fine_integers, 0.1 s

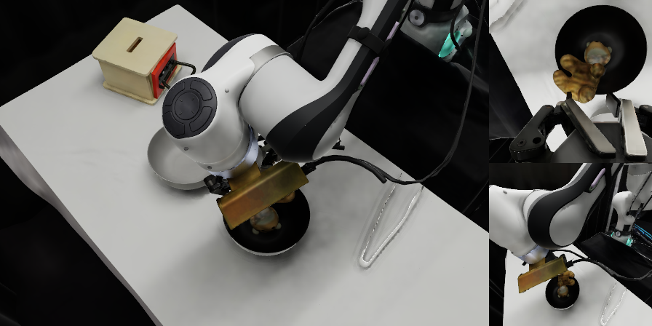R 589 42 143, -35 -7 -93, 92 -23 -33, 54. Camera 887 346 842, -37 -41 -84, -74 67 0
58943,4157,14336,-22962,-18297,4798,5415

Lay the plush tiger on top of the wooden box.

58508,4145,13210,-22975,-18425,4550,5434
